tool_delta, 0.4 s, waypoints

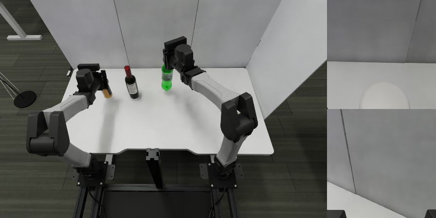R 3 605 669, -45 20 87, 89 0 46, 26. L -349 719 627, 0 38 93, 100 0 0, 49. Camera 876, -2 85 53, 100 2 0

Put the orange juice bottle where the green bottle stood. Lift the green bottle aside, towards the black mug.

R464487367505496499474 L474629448474499510458
